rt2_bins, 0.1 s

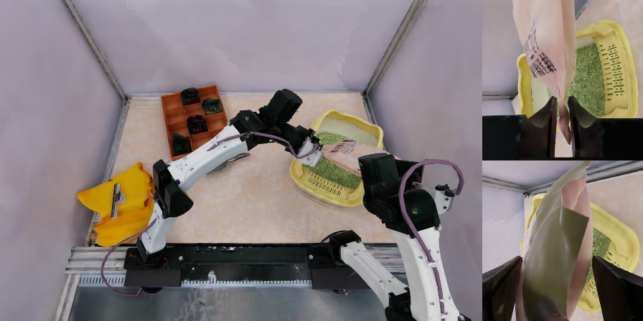R 156 -389 320, 53 -68 -50, -69 -1 -72, 74. L 248 -219 310, -20 -87 -45, -63 47 -62, 10. Camera -166 -16 970, 50 3 -87, 0 -100 -3

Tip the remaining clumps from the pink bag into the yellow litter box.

0 135 131 132 117 139 134 160 131 130 126 122 134 140 255
